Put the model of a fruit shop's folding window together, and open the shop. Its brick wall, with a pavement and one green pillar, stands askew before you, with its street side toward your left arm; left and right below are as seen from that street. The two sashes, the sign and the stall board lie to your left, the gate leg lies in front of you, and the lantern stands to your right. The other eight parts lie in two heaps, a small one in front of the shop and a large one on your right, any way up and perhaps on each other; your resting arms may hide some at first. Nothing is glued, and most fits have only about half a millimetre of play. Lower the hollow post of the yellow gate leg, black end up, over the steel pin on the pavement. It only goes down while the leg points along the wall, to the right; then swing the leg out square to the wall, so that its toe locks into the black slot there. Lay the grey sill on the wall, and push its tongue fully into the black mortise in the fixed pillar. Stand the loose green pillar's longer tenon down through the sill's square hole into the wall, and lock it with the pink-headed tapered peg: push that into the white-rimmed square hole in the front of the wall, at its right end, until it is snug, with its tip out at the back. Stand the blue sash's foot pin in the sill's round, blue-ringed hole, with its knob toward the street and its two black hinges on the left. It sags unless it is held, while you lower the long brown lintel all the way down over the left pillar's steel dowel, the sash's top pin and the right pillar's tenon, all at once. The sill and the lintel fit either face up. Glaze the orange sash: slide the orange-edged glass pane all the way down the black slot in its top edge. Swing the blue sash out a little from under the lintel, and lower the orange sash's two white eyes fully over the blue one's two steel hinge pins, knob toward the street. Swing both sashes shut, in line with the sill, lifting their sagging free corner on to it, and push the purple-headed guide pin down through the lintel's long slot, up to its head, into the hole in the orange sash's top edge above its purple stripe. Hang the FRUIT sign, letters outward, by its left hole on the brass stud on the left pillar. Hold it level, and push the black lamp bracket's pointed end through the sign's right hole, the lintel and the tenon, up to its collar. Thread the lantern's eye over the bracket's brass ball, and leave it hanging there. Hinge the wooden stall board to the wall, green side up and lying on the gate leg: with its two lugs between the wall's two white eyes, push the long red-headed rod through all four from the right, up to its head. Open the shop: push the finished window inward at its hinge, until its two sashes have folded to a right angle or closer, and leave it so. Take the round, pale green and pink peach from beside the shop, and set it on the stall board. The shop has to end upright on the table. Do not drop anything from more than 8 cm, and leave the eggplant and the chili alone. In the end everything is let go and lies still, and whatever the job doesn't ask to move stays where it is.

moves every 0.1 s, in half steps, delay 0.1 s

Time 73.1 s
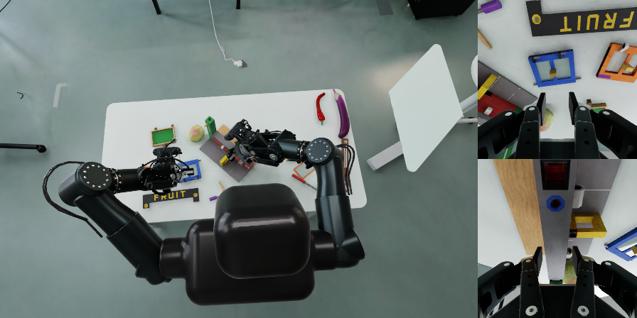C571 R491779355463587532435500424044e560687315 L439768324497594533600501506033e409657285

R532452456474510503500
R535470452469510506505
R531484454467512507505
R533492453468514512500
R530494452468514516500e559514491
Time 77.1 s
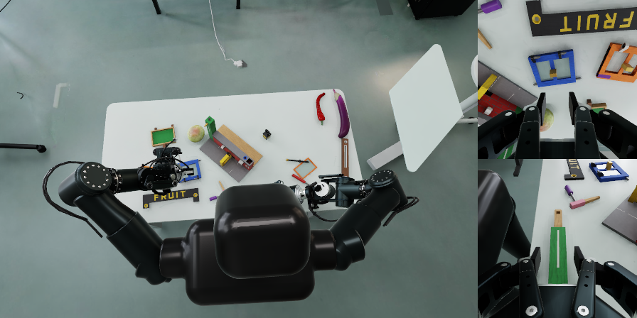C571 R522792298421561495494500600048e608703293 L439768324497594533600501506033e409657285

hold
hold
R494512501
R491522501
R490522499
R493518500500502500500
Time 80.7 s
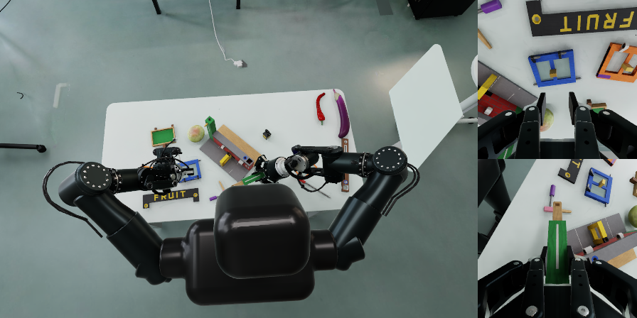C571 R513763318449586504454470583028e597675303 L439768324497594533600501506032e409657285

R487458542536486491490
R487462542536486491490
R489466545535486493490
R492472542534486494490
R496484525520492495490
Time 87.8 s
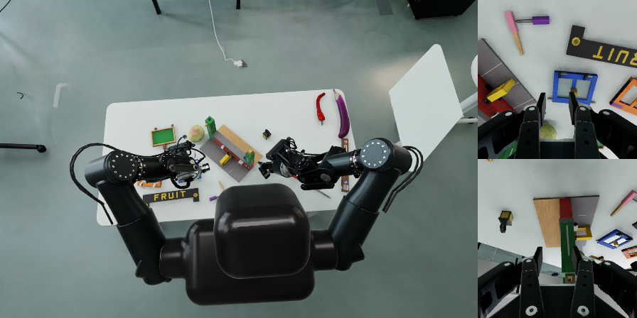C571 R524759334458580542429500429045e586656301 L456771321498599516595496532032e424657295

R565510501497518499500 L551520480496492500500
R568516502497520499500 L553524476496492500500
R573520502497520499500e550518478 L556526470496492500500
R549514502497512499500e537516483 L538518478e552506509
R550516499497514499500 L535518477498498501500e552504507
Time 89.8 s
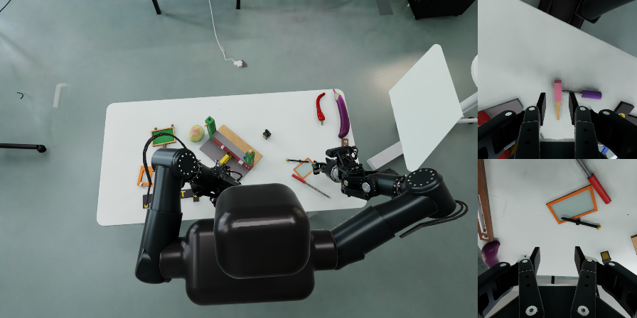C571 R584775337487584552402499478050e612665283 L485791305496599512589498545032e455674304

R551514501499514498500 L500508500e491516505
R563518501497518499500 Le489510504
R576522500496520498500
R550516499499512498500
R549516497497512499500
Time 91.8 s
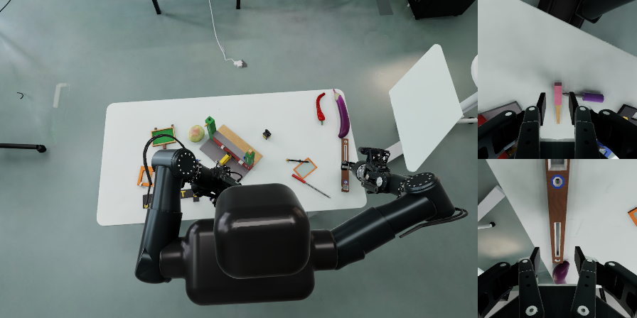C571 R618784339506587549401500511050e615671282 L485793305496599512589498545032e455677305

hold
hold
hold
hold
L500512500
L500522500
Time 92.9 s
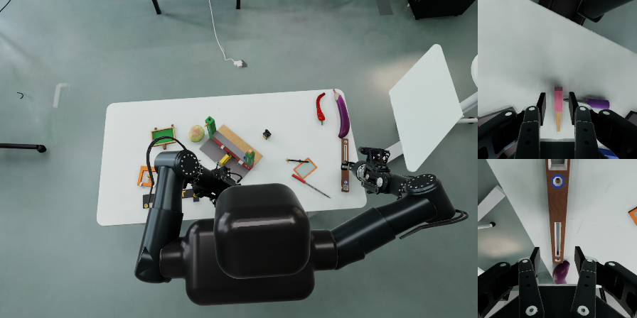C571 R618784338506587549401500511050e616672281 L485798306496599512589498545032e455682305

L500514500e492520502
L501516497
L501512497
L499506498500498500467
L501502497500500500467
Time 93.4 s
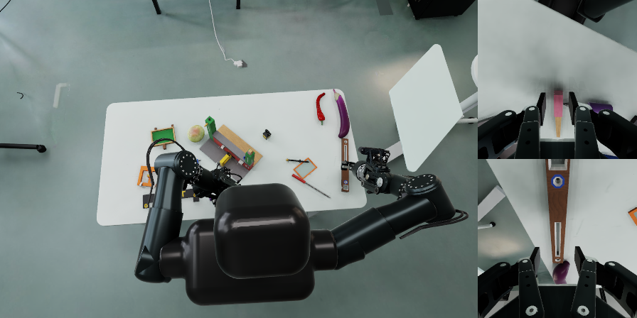C571 R618784338506587549401501511050e616672281 L485800306496599512589498545032e454685305

L502500496500500500480
L502500496500500500489
L502500496500502500489
L501500497500502500489
hold
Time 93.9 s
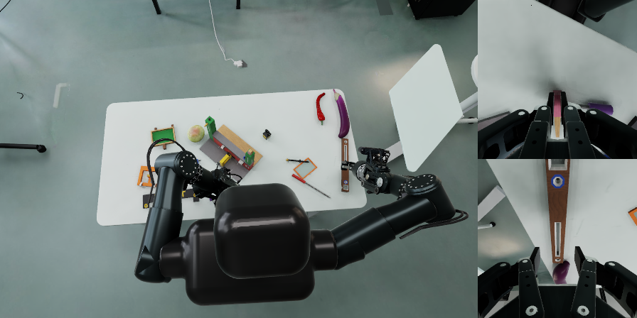C571 R618784338506587549401501511050e616672281 L485801306496599512589498546011e454684305

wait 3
L502476499
L502450499499504498490
L506444503501510495490
L509452504502516492490
L517464502501524490490
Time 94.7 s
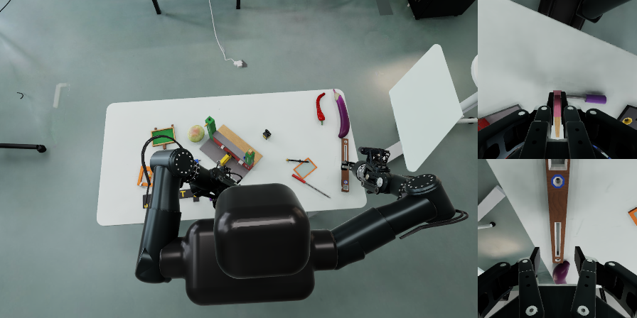C571 R618784338506587549401501511050e616672281 L486792305499599512592496540011e453678305

L520472502503528489490
L520478502503532489490
L517482502504534491490
L515484503504534491490
L515486503502534492490e478494499
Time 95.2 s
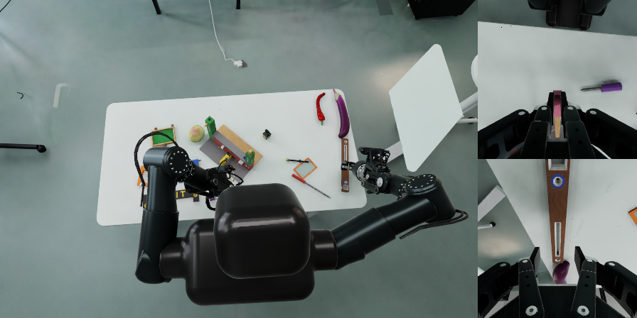C571 R618784338506587549401501511050e616672281 L491786304512598513598487511011e451671304

L513488506505532493490e475498501
L515490505505532493490
L511492507504534495490
L510492513505534497490
L507496519508532498490e483506503
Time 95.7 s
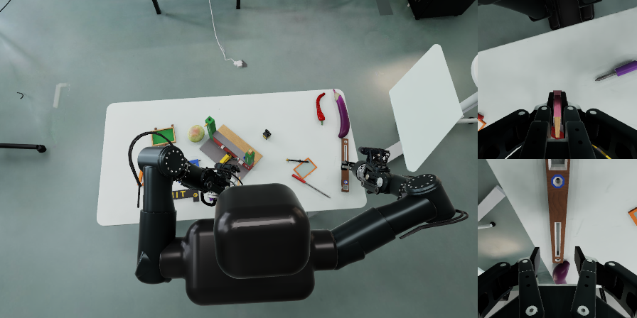C571 R618784338506587549401501511050e616672281 L495784304521597511596481481011e449669303

L503500521510532501490e480512505
L498508524507530505490
L494512529507532508490
L488518535505530513490
L487518538505526516490e501524506
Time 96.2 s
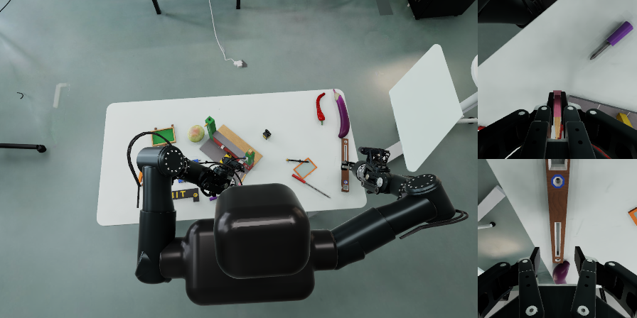C571 R618784338506587549401501511050e616672281 L494786310521597510585487449011e448670304

L493512527506516510490e486526508
L495512519501508506490
L493512520501508509490
L495510524502508508490
L497508515501508506490e491522505
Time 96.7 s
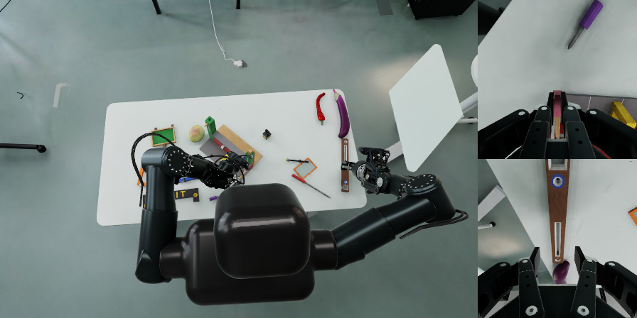C571 R618784338506587549401501511050e616672281 L492789316512599510577497437011e449674305

L499506514502506503490e484524505
L504506514501502502490
L503504517
L505504516499502503490
L503504510
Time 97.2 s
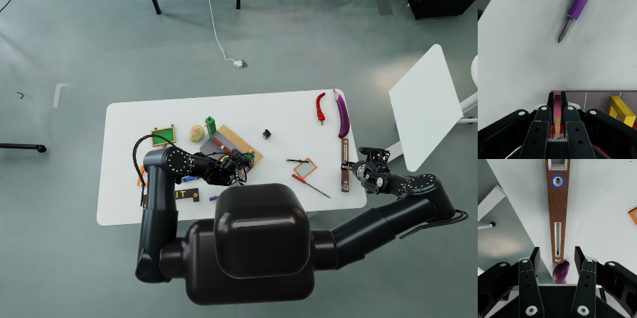C571 R618784338506587549401501511050e616672281 L492790320509599510574500433011e449677305

L501502506e489514502
Le486512504
hold
L500500504
L499498505
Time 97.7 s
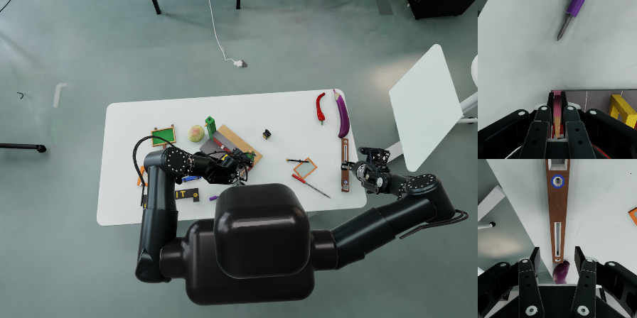C571 R618784338506587549401501511050e616672281 L492791320508599509574500432011e448679306

hold
hold
hold
hold
L502500503
L506502506503500501490
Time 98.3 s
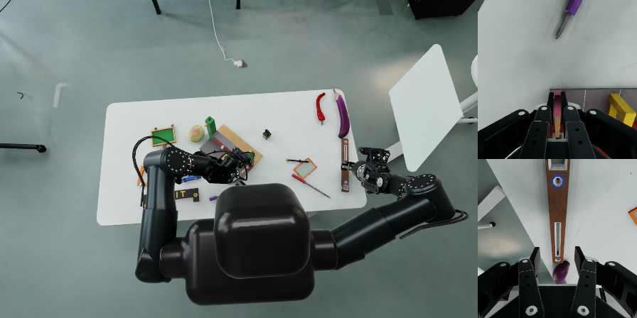C571 R618784338506587549401501511050e616672281 L492791321508599510574500433011e448679306

L508502507
L509500504
L508500507e494512501
L510500506e494514501
L508502507
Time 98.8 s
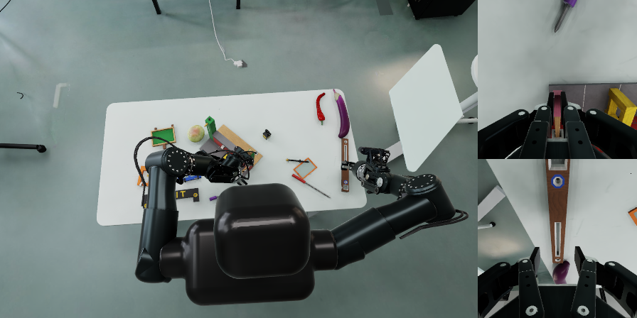C571 R618784338506587549401501511050e616672281 L494791322508599511574502433011e449680306

L507500508
L509500508
L513500511
L514500513
L514500513
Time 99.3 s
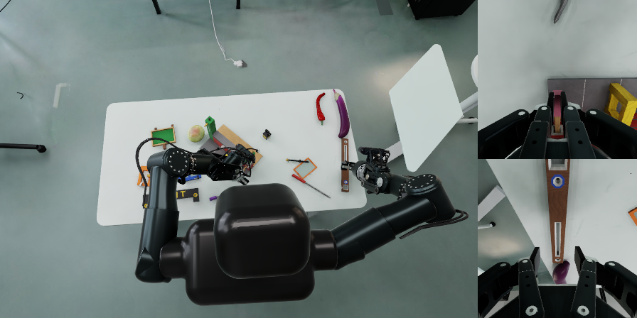C571 R618784338506587549401501511050e616672281 L495791325508599511574501433011e449682306

L514500513e501516502
L515500514e500518500
L514500513
L513500511
L509500508
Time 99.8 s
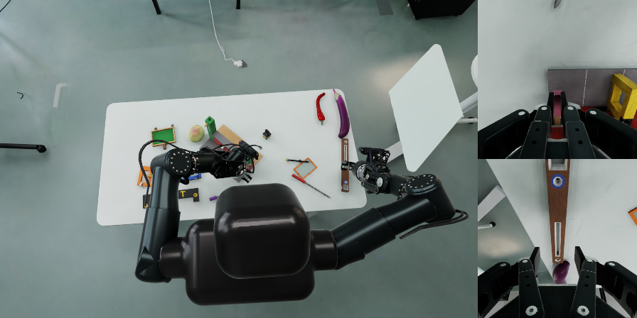C571 R618784338506587549401501511050e616672281 L498791328508599511574501433011e450685306

L510500510
L513500511
L509500508
L505500504e496510500
L505500504e494508501
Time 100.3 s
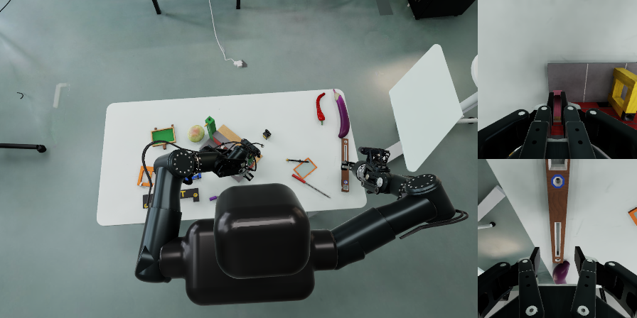C571 R618784338506587549401501511050e616672281 L500791330507599510574502433011e452686306

L505500501
L504498502
L504498502
L504500502
hold
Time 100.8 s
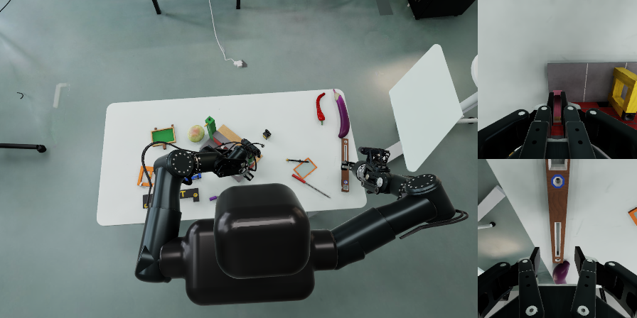C571 R618784338506587549401501511050e616672281 L500791330508599511574501433011e452687306

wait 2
L503500501500500500514
L500500500500500500514
L499500498500500500511
L496502498
L496500498
hold
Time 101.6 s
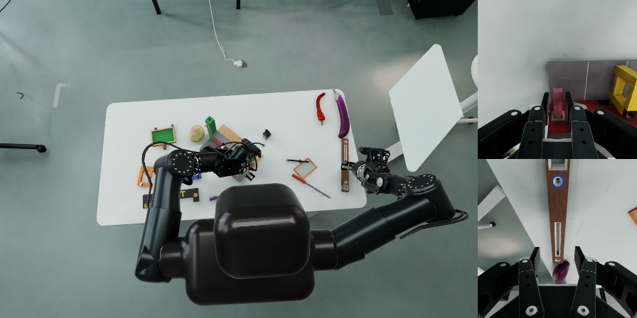C571 R618784338506587549401501511050e616672281 L501791330508599511574501433023e451686306

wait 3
L496470498
L493442495
L475436501502508499500
L457444502502514499500
L440466504500516500510
L432486507500518500510
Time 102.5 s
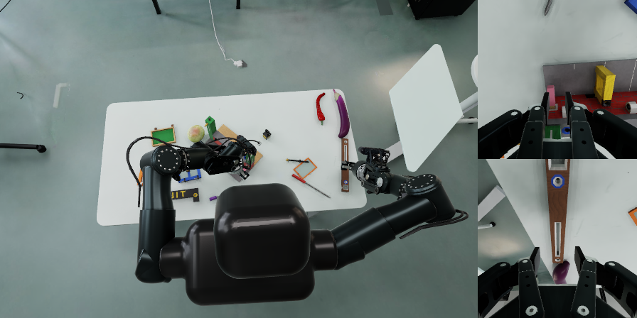C571 R618784338506587549401501511050e616672281 L494779329509599510569501428025e443677305

L436496505500514500507
L435502503497514499500
L430508503497518499500
L424512505498518501500e458488487
L452508500500510500500e482484492
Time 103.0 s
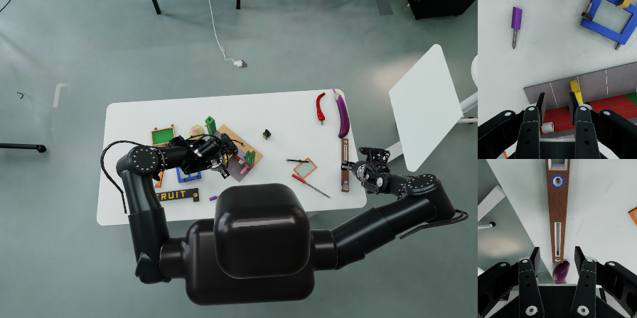C571 R618784338506587549401501511050e616672281 L477779331511599508556501417033e430674303

L452506505500512500500
L441506506500520500500
L426508508500518500500
L452506505499510498500
L450508506498510501500
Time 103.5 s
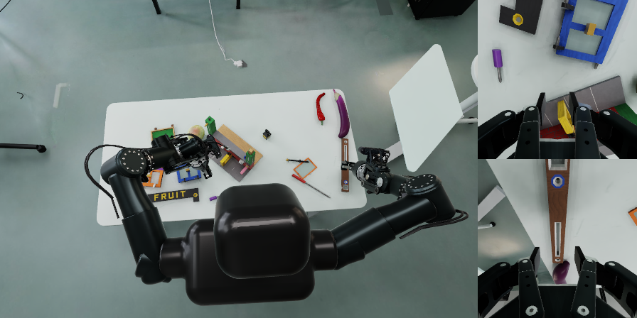C571 R618784338506587549401501511050e616672281 L462781332512599507543501410033e423671300

L440510507500516500500
L428510507500516500500
L431510505500516500500
L441512506500514500500
L452512505500512500500
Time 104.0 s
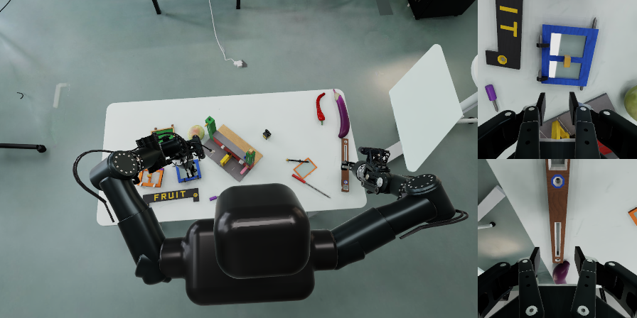C571 R618784338506587549401501511050e616672281 L447783333513599505529501404033e417671298

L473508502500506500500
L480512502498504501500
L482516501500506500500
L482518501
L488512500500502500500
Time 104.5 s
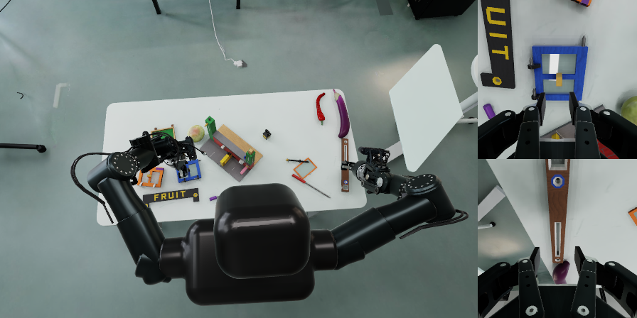C571 R618784338506587549401501511050e616672281 L440786334513599504523501403033e416673297

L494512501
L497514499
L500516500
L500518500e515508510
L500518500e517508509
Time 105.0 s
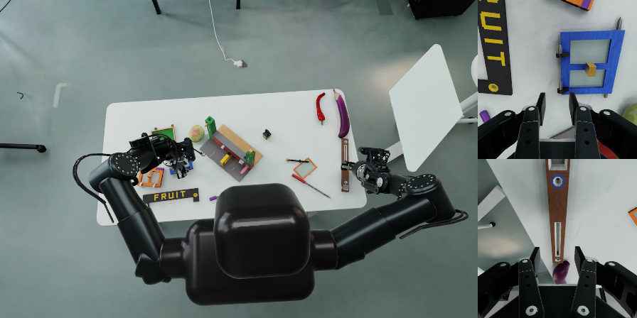C571 R618784338506587549401501511050e616672281 L439789334513599504523501403033e416675298

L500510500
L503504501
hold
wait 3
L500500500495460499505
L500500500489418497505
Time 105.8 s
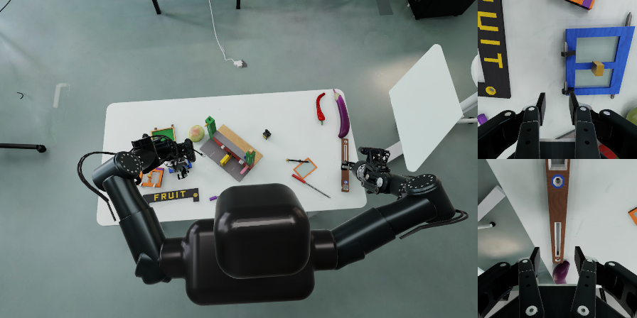C571 R618784338506587549401501511050e616672281 L439791334513599504528500404034e417677299

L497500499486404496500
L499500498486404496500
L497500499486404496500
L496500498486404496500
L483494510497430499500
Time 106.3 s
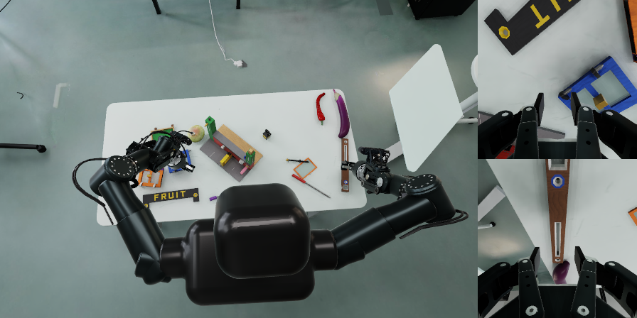C571 R618784338506587549401501511050e616672281 L440791334513599503592489461037e412680297

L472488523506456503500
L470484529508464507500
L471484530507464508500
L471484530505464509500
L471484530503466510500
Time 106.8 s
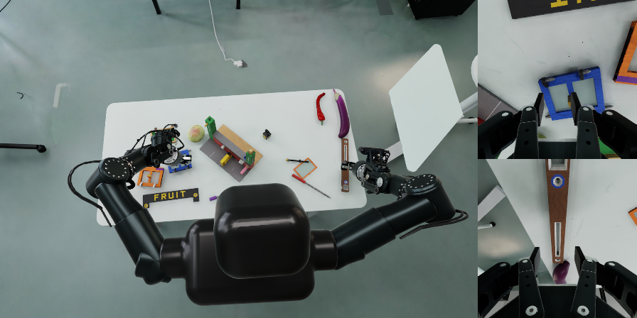C571 R618784338506587549401501511050e616672281 L434788340506599511600494504037e410680295

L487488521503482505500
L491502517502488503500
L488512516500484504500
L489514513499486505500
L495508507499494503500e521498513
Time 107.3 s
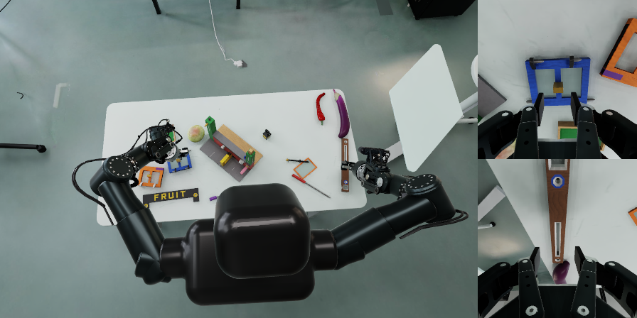C571 R618784338506587549401501511050e616672281 L429788345498599513598499522037e413680297

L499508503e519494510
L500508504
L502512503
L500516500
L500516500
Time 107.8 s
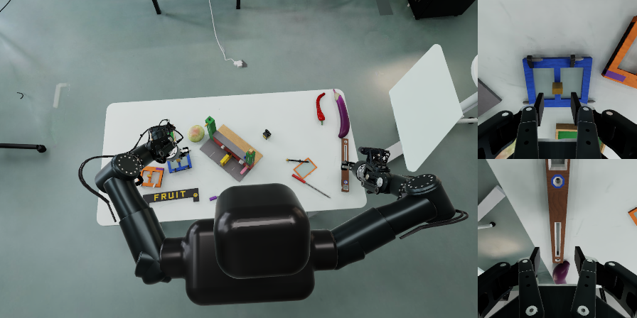C571 R618784338506587549401501511050e616672281 L429791346497599513597500524037e416681299

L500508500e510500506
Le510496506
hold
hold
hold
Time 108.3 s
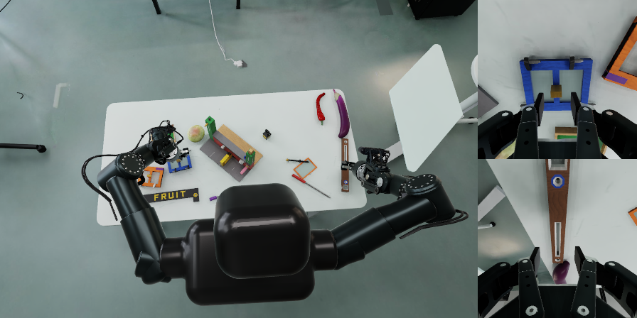C571 R618784338506587549401501511050e616672281 L429792346497599512597500524037e417682300

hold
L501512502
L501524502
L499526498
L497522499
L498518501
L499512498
